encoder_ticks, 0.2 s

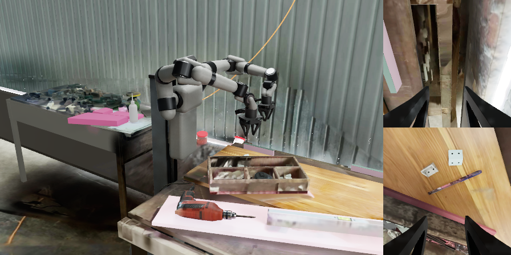R joints -108 34 -95 -98 15 -8 -67, 427 -24 178, 0 1 -100, 54 84 0, 41. L joints -62 80 -49 -106 -38 -77 -54, 399 304 158, 5 0 -100, 8 100 1, 39. Torso joints 560. Base. Camera 1028 -1626 827, -47 81 -34, 86 50 0
814,2439,964,932,2223,1952,1289,41,1340,2959,1486,836,1616,1175,1431,39,560,0,0,2048

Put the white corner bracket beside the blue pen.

done
